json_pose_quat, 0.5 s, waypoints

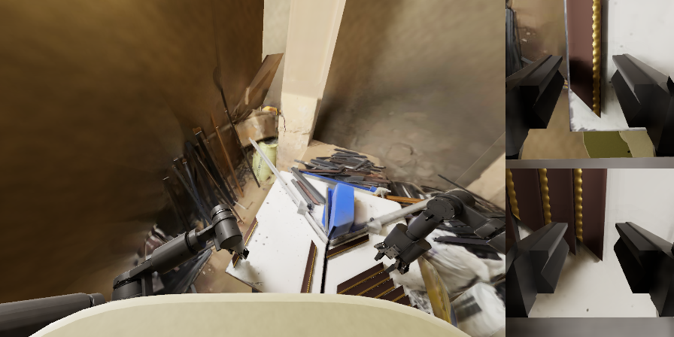R 414 -537 138, -1 0 -100, 93 36 -1, 36. L 461 62 126, 15 -7 -99, -43 -90 0, 37. Base. Camera 113 -1 840, 80 -1 -60, -1 -100 1
{"right": {"position": [0.414, -0.537, 0.138], "rotation": [0.003, -0.568, -0.823, 0.001], "gripper": 0.036}, "left": {"position": [0.461, 0.062, 0.126], "rotation": [0.017, 0.972, -0.219, 0.079], "gripper": 0.037}, "base": [0.000, 0.000, 0.000]}

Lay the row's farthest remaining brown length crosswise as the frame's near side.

{"right": {"rotation": [0.003, -0.567, -0.823, 0.000], "gripper": 0.038}, "left": {"position": [0.485, 0.143, 0.165], "rotation": [0.018, 0.972, -0.219, 0.080], "gripper": 0.039}}
